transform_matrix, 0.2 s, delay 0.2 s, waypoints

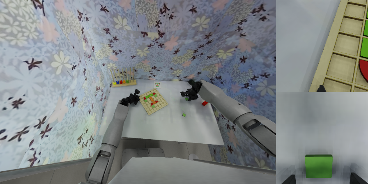R 594 -432 24, 1 -1 -100, 100 7 1, 49. L 614 50 19, 60 -59 -55, -70 -71 -1, 0. Base. Camera 162 61 824, 53 0 -85, -1 -100 0
right matrix: -0.072 0.997 0.010 0.594 0.997 0.072 -0.006 -0.432 -0.007 0.010 -1.000 0.024; gripper: 0.049
left matrix: 0.384 -0.705 0.596 0.614 -0.392 -0.709 -0.586 0.050 0.836 -0.009 -0.549 0.019; gripper: 0.000
base: 0.000 0.000 0.000

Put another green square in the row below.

right matrix: -0.075 0.997 0.009 0.592 0.997 0.075 -0.004 -0.430 -0.005 0.009 -1.000 0.012
left matrix: 0.404 -0.705 0.583 0.608 -0.404 -0.710 -0.577 0.052 0.820 -0.003 -0.572 0.009
base: 0.000 -0.001 -0.001
